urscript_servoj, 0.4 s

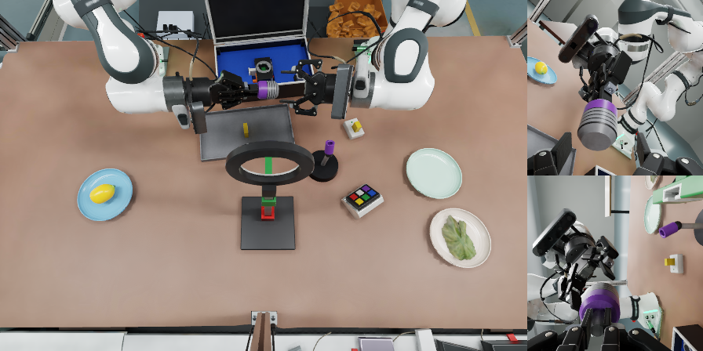R joints 34 1 1 -132 101 114 -43, 371 -18 357, -16 97 -16, 2 -16 -99, 17. L joints -54 -2 23 -137 -95 110 88, 363 63 360, -19 -97 -15, -73 3 69, 72. Camera 820 19 943, -33 -1 -94, 0 100 -1
servoj([0.5851, 0.0248, 0.0151, -2.3058, 1.7678, 1.9864, -0.7503]) # right
rq_move(207) # right
servoj([-0.9344, -0.0434, 0.4078, -2.3877, -1.6588, 1.9191, 1.5427]) # left
rq_move(48) # left

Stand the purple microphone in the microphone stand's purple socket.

rq_move(255) # right
servoj([-0.9526, 0.0500, 0.3886, -2.3129, -1.7021, 1.8933, 1.5561]) # left
rq_move(47) # left
